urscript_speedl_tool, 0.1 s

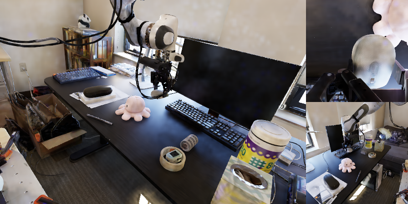R 76 327 764, 3 100 0, -65 2 76, 62. Camera 474, 6 44 89, 99 -13 0

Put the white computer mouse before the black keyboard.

speedl(in_tool([-0.038, -0.036, 0.183, 0.01, 0.02, -0.02]), a=5)
rq_move(191)
